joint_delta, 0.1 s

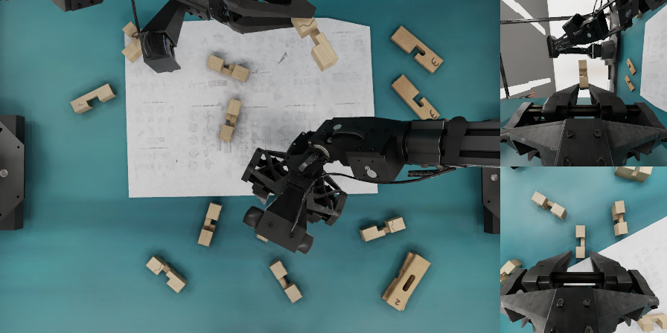R joints -7 23 24 45 41 -103, -52 -42 19, -45 23 -86, 46 89 -1, 40. L joints 38 23 14 -110 68 -137, 180 -48 237, -37 -93 3, 3 -4 -100, 19. Camera -4 6 698, 2 0 -100, 1 -100 0

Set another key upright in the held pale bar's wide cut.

R500505499499501500501 L500500500500500500481
